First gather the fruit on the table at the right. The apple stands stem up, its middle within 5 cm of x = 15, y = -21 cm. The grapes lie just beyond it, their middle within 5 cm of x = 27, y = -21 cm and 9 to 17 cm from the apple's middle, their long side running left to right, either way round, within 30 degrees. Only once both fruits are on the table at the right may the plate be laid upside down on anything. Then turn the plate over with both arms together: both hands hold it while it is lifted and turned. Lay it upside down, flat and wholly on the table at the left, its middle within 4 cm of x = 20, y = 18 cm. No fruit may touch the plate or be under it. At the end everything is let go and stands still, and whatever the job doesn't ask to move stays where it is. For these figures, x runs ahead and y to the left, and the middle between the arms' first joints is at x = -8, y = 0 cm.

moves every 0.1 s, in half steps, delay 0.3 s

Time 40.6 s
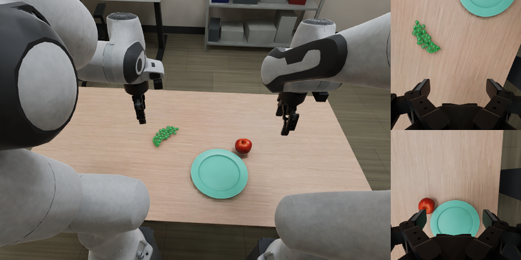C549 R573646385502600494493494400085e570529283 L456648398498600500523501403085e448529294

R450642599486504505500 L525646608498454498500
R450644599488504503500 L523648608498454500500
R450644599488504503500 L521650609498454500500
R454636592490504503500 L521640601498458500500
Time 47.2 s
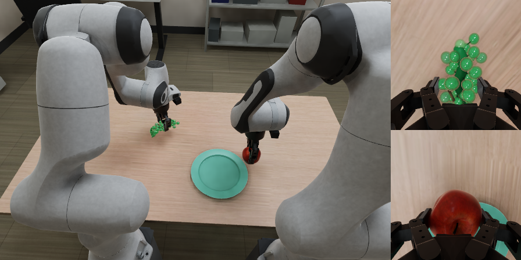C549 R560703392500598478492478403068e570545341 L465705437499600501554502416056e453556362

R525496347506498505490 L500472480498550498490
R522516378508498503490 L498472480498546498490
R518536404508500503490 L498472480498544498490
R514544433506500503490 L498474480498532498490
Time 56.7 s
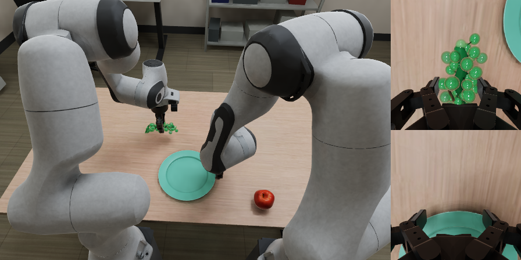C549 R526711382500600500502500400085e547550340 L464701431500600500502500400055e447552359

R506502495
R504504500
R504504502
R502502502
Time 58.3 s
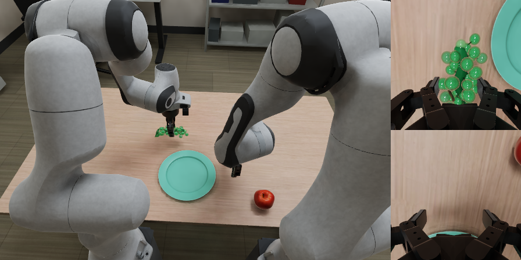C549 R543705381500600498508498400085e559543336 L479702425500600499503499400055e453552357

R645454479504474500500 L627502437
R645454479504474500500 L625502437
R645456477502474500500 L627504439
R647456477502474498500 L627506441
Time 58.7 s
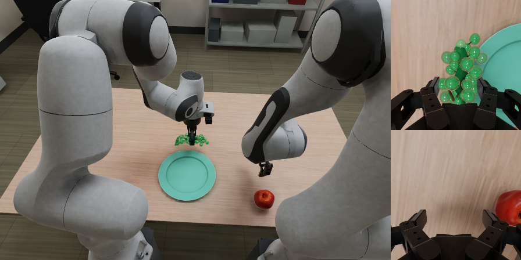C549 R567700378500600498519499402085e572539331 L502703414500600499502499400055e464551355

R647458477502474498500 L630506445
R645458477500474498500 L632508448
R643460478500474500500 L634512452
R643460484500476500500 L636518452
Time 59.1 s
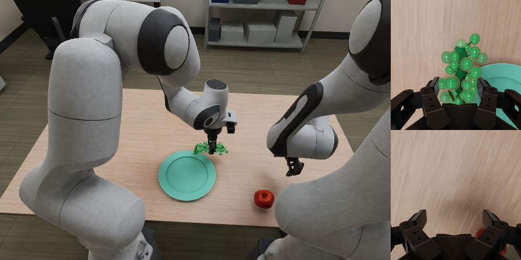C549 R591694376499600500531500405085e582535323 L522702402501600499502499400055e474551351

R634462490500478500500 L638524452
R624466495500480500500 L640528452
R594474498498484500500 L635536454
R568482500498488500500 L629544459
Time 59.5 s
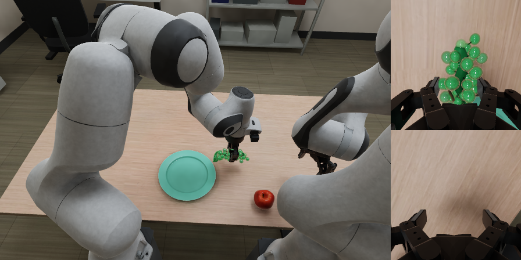C549 R613689371500600500543500410085e586533316 L543701392502600501502501400055e483552346

R538490503498492500500 L602564471
R518496504 L579582483
R508498505 L554588495
R506500503 L539588505
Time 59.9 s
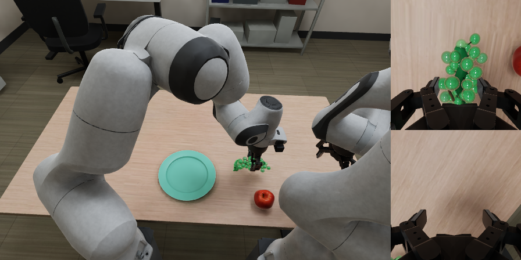C549 R628685370500600501550501413085e589533313 L562703382502600501502501400055e492557343

R506500503 L529572510
R506500505 L525556512
R506500505 L521538512
R504500504 L517526511
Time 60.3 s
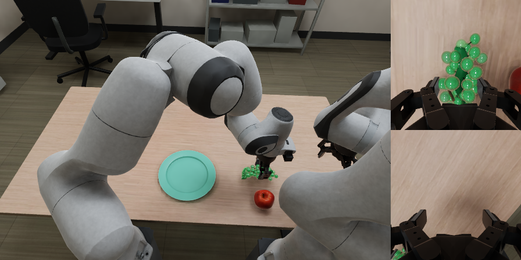C549 R628685370500600500551501414085e589533313 L569711379500600500502500400055e499564344

R502502504 L515520509
L513518509
R498504502 L511518507
L511518507
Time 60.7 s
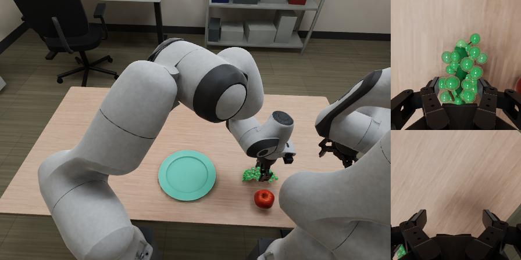C549 R629685370500600500551500414085e589533313 L571715379500600500502500400055e501568345

L508518505
L506514503
L504508502
hold
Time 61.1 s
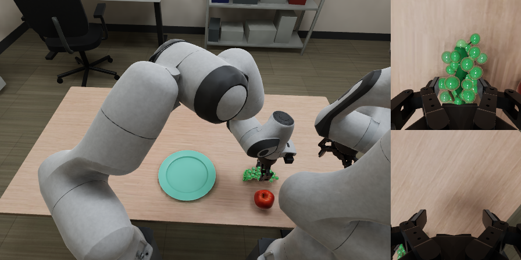C549 R629685371499600500551500414085e589533313 L572716380500600500502500400055e502569345

hold
L498496500
L496496498
L496496498
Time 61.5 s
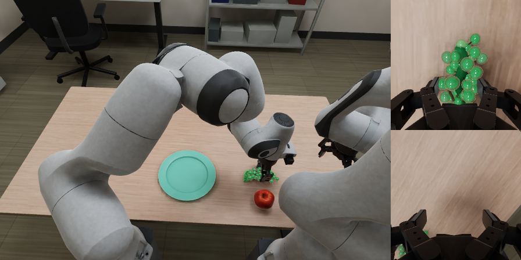C549 R629685371499600500551500414085e589533313 L573718380500600500502500400055e503571346

L496496498
L496496498
L496496498
L498496500
L498496500
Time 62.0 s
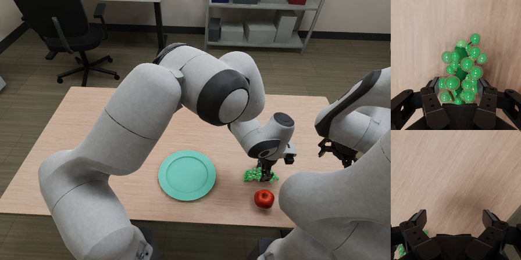C549 R629685371499600500551500414085e589533313 L573718380500600500502500400055e503571346

R500498500500500500460 L498496500500500500517
R500498500500500500460 L498496500500500500517
R500498500500500500460 L498462500500500500517
R500498500500500500465 L498428500500500500511
R500498500500500500474 L478394498498494496500
R500498500500500500484 L457372494494488495500
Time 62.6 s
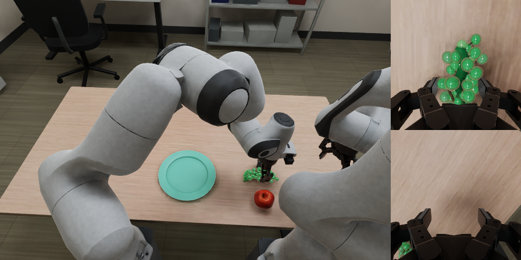C549 R629685371499600500551500414067e589533313 L573718380500600500502500400065e503570345

R470492501496494500493 L412398486487474487500
R438488501492486501500 L376432485481466484500
R396482503490476505500 L350466483478460480500
R366476504489470507500 L346486485478458478500
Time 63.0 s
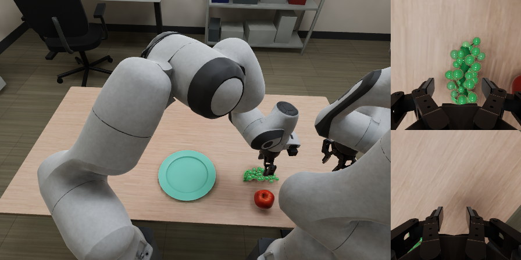C549 R629685371499600500551500414036e589533313 L573707382500600500505500400072e499564343

R349478499491466509500 L350492485480458476500
R345482495495466512500 L358488484482458475500
R347492491502466518500 L364484486482458475500
R350502489504464522500 L369480489484458475500
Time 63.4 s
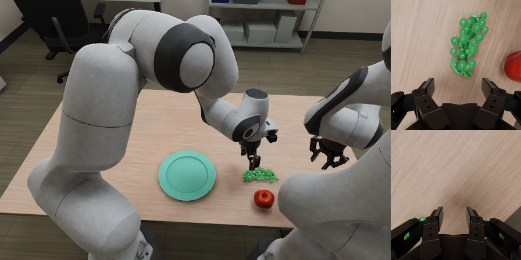C549 R616684373497600495562497421036e585532313 L553699382510599490528487405072e483552346

R360514486508464527500 L369480493486458477500
R367524489513464529500 L369480495486458477500
R379532492519466532500 L367482497486458479500
R387542496521468532500 L369484499488458479500
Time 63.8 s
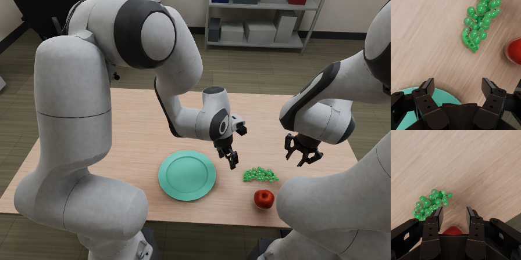C549 R593684375489599493574504433036e578531312 L533698381524595481548472417072e466548350

R393550495523470532500 L369486499488456481500
R395556497523470532500 L369488499488456481500
R394558503523470532500 L371494497486456479500
R395558511523470534500 L375500497484458479500
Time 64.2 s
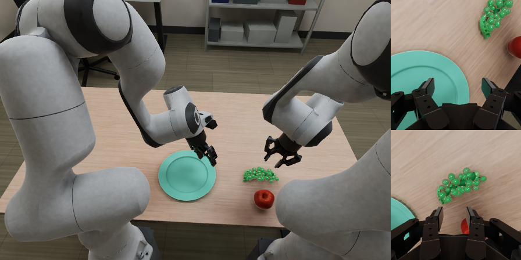C549 R575687375475597498581520446036e575531314 L515697381537590479561459432072e449546351

R395558515523472534500 L379510498484458477500
R395558515523472536500 L386520502484456477500
R391558515521474538500 L396530503484458477500
R387558516521474538500 L402540504486458475500
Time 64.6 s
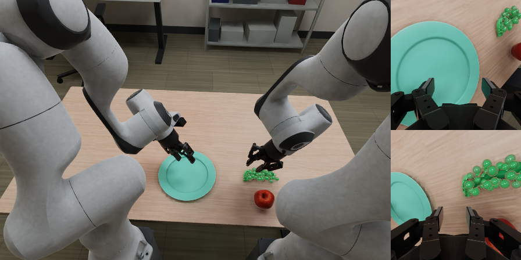C549 R557694374457590504584542464036e577536324 L492696381551584482572447455072e430545347

R393554517521476536500 L418540507488464477500
R399552517521478534500 L429540512490466479500
R423542515516484527500 L447534517494472480500
R443532513512490521500 L457530518497478484500
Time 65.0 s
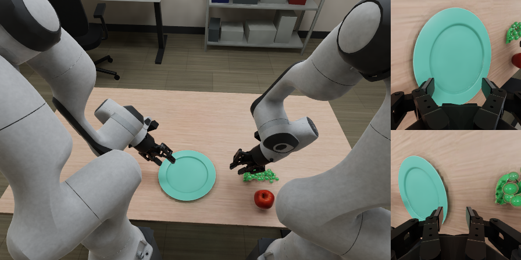C549 R541700375441581505579558481036e583543336 L473700380561578486575438477072e417548344

R465520511509496513500 L473522518499484488500
R479510510507500507500 L481516516501488490500
R489504507506500505500 L493510515503494492500
R492500505504502504500 L499508512503496494500
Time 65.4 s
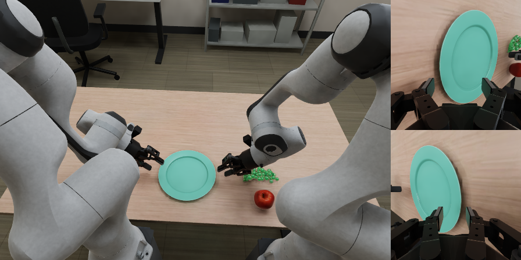C549 R530705376432573504573568492036e587551346 L464704380567574491573432491072e408552343

R494500505 L501506512504498496500
R494500503 L501506512504498496500
R494500503 L501504512506498495500
R496500502 L501506510506498495500
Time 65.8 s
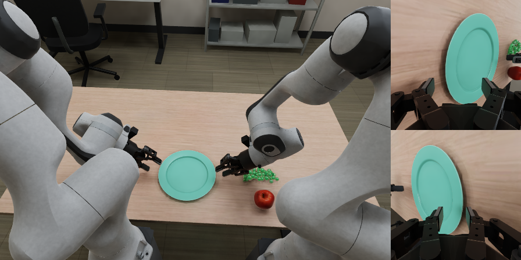C549 R529707376430571504571570494036e589554348 L462706381569572492572430495072e405554344

L501504508504498496500
L501504506
L500502504
hold
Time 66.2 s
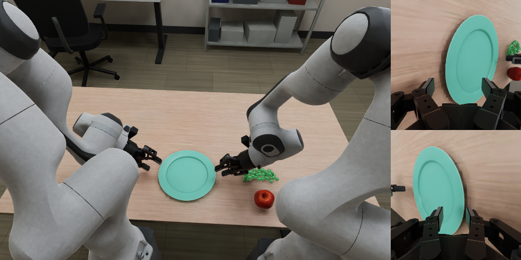C549 R528707377430571505571571494036e589554348 L462706381570571493571430495072e405555344

hold
hold
hold
hold
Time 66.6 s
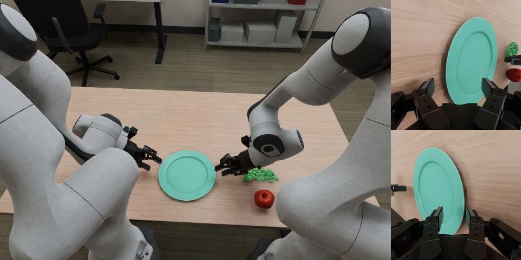C549 R528707377429570506570571494036e590554348 L462706382571570494570429495072e403556344

R492512501 L508512499500500502464
R484520501 L514522497500500502464
R478528502 L518530496500502502467
R480528500 L518528498500502502477
R482530500 L516528501500502502486
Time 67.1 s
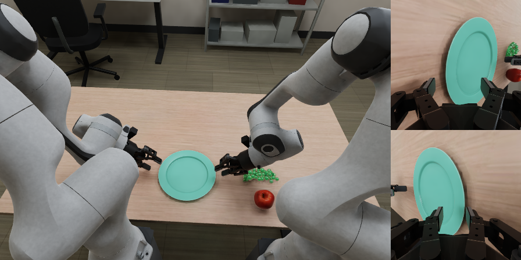C549 R527707377429570506570571494036e590555348 L462707382571570495570429495064e403557344

R488528499 L512528503
R490528501499498494500 L510528503
R492528501499496494500 L510528501
R496524500499496494500 L506524501
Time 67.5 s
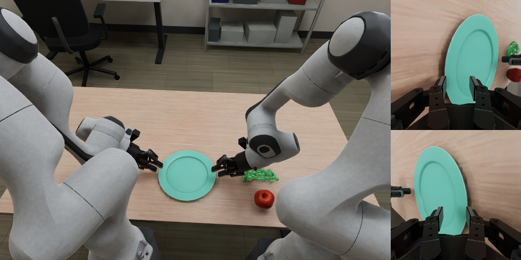C549 R524709377428569506568573493036e590558351 L465709382572569494569428495036e402560346

R496524500499498494500 L506522501
R498526500499498494500 L504522502
R502522500499498492500 L504520502
R504520498499498492500 L502516500
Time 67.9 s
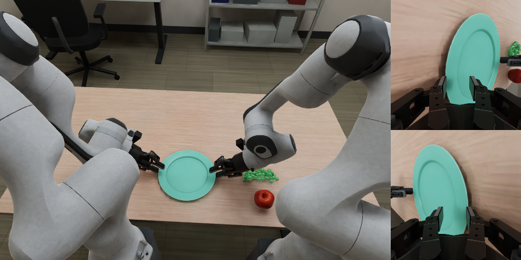C549 R522711377427568506568573494036e590560353 L466711382572569494569428495036e400562348

R504518498499498494500 L502516500
R504516498499498494500 L502514500
R504516498499496494500 L502514500
R504516498499496494500 L502514500
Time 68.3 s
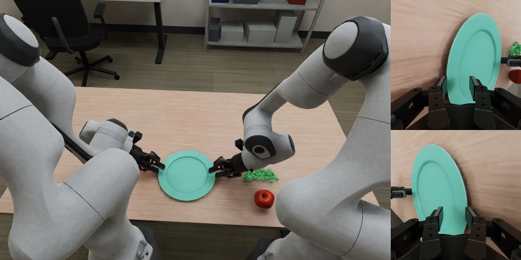C549 R522712378428569507568573494036e590561354 L466712382572569494569428495036e400563348

R504514498499498494500 L502512500
R502510498 L502508500
R502506498 L502504500
hold
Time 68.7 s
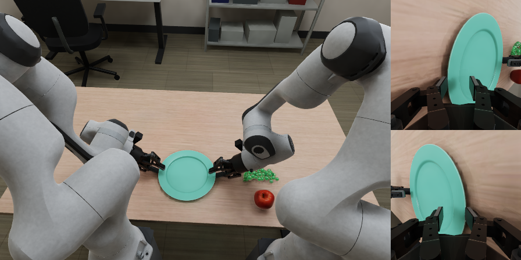C549 R522713378428569506569572494036e590562354 L466713382572570494569428494036e400564349

R500500500 L500500500
hold
hold
hold
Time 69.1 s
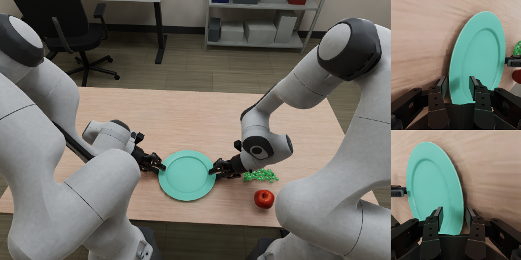C549 R522714377430571506571571495036e588562355 L467714382571570494570429494036e400565350

R500500500500500502477 L500500500500500500477
R500498500500500502477 L500500500500500498477
R500498500500500504481 L500498500500500496480
R496494502501500506490 L504496500499500494490
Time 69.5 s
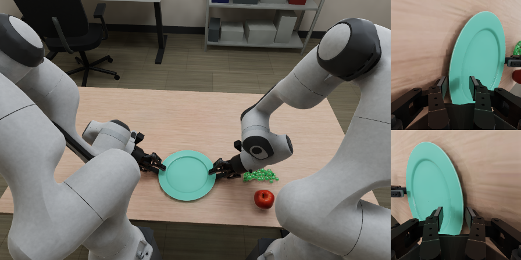C549 R522714377430571506571571494034e588563355 L467714382571570494570429494034e400565350

R492488503501498514500 L508490499499500486500
R490486503502498522500 L508488499498500480500
R490482503503498530500 L510484497497500470500
R490482501501498536500 L510484495497500466500
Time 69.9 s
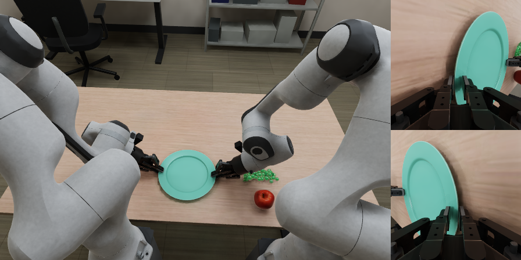C549 R523715377430571506571571494014e589563355 L466715382571570494570429494014e400566350

R488480497501498538500 L510486495497502462500
R486482497499500540500 L512486495497502462500
R486484497499500530500 L510490495498504472500
R488488497500498520500 L508492495498504482500
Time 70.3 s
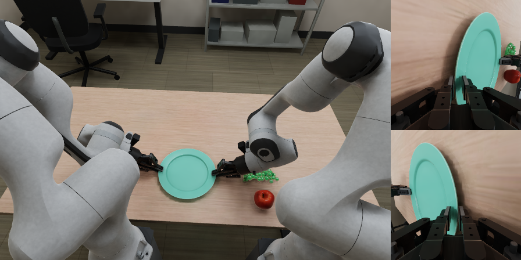C549 R523714378422562507562578496013e593565355 L466714382578562495562421496013e397568349

R490490497499498512500 L506492495499504490500
R492488497499496508500 L506490495499504494500
R492486497501496506500 L503488494499504494500
R492484495499496506500 L503490492500504496500
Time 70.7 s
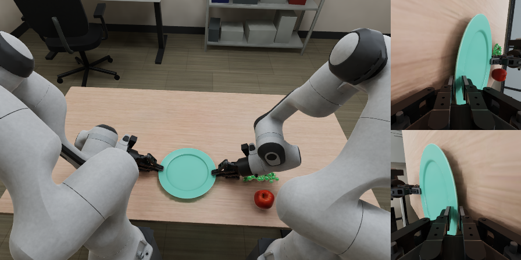C549 R523714378415553508552585495013e598569356 L467714382585552495552415497013e393572348

R492486495499498506500 L503492494
R494488497 L505494494
R496490496 L506496495
R496492496 L506496497
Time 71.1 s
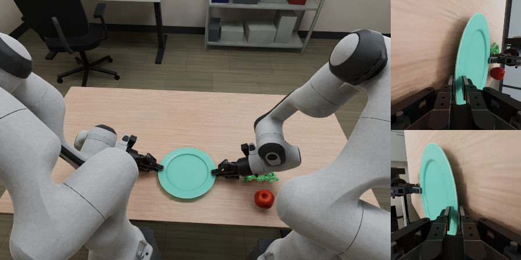C549 R522713378414551507551586497013e599569356 L467713382586550494550414495013e392572348

R496494496 L506498497
R496494496 L506498497
R496496496 L506498497
R496496496 L504498498
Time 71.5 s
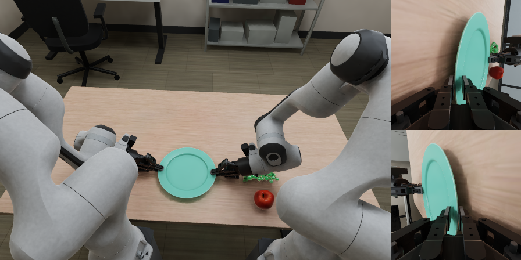C549 R522713378414550507550587496013e599569356 L467713382586550494550413495013e392572347

R496496496 L504498498
R494496499 L504498498
R494496499 L504498498
R494496499
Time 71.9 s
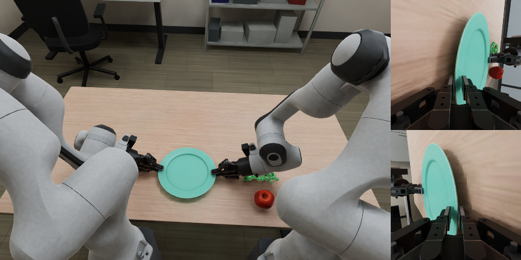C549 R522713378414550507550587496013e600569356 L467713382586550493550413496013e392572347

R494496499
R494496499
R494496499
R494496499
R486468495501498512487 L494472495499500488487
R479442490502498522487 L485444489498500478487
R467408485503500538488 L475410484497500462488
R460386479504500546489 L464388479496502454489
R456374478504498550490 L460378477496502450490
R456372478504498550491 L460376477496502450491
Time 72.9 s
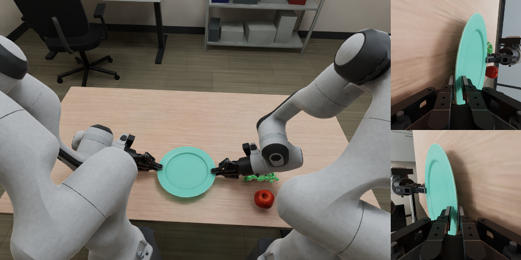C549 R521708377410544507543590496011e602568354 L466709381590544494544410497011e390572345

R458374478504498548493 L460378477496502450492
R458376478504498548493 L460380479498502450493
R471416484477500534493 L473418486473500466493
R481456490450502520493 L485456491448498484493
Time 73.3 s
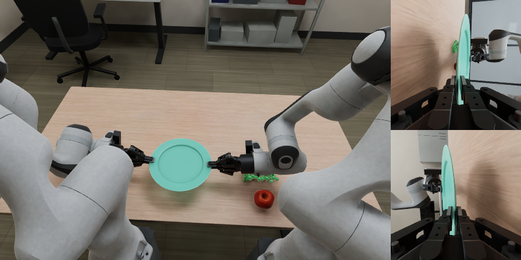C549 R516692375403521508521598498007e607566350 L460692379597522493522402499007e386569337

R492486495417500511493 L496486498416500499493
R496496500392500509493 L500498502394500507493
R498498504374500509493 L503500508374500511493
R498498504362500510493 L503498510365500514493
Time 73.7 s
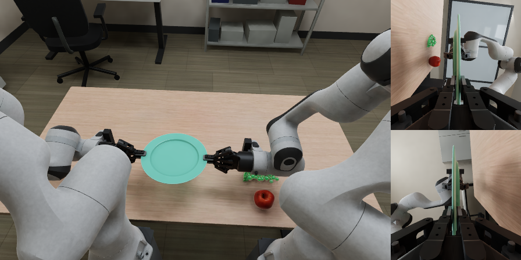C549 R511677372400500508499599483007e609565347 L455678376600500492501401516007e385568333

R496498504356500510493 L501498510357500516493
R494498505352500511493 L499498510353500517493
R495500506350500511493 L499500512351498519493
R495500508350502511493 L499500514351498519493
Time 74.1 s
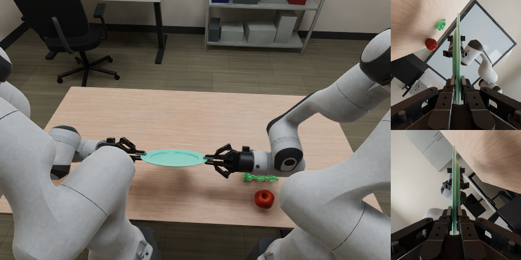C549 R512677372400500507495575434007e609564347 L455678375600498491504425566007e388567337

R495500510348502509493 L499502516351498519493
R493502513352502509493 L498502518351498519493
R493502513394502505493 L498504520397496517493
R493502515394502505493 L498504520399496517493
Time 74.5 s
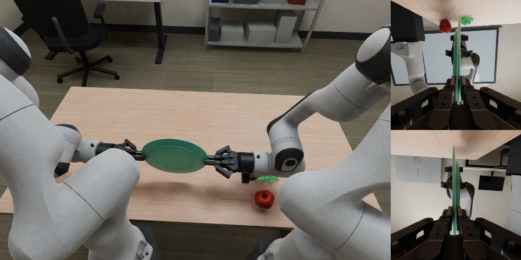C549 R512677371400499506494496400007e607563348 L456677374599497490510505599007e395565345

R493504517384504504493 L498504522387496518493
R493504517370504505493 L498502520375496519493
R493504517368502505493 L498502522371496519493
R495504516384502504493 L498500522385496518493
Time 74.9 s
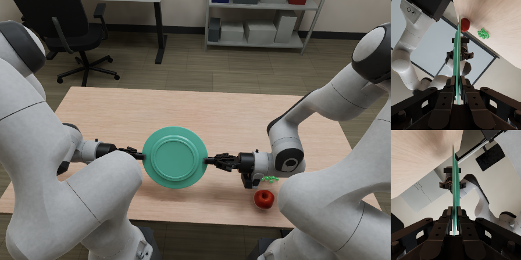C549 R512677370400498506496443418007e605563349 L456677374599497489510558581007e399564349

R495504516398502503493 L500500522401496515493
R487528513433504488493 L492522521438494523493
R481552510464506475493 L485544517469494533493
R472580504484504459493 L477572514492494545493
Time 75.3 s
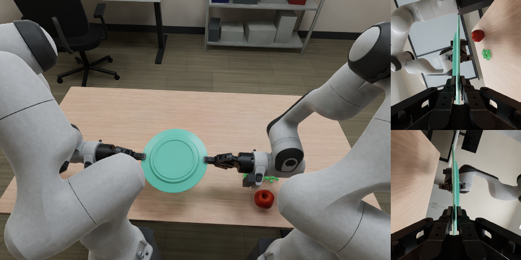C549 R512676370400498506501402478007e603562349 L455677373599497490505598521007e404564353

R468594499492504451493 L473590508501494554493
R476580500496502456493 L481570510504494544492
R476582498500500452493 L480568506508494545491
R476588498501500448492 L480572506510496549490
